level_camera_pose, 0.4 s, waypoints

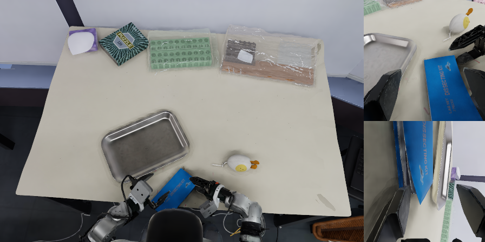R 41 1030 220, -84 34 43, -26 -94 24, 54. L -76 957 201, 69 37 63, 68 -1 -73, 75. Camera 1072, 0 91 41, 100 0 0
R510758305416534543474406524054 L481739300569537563568499427075

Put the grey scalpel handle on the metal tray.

R508754307424553537460416537030 L481739301568536563568499427049
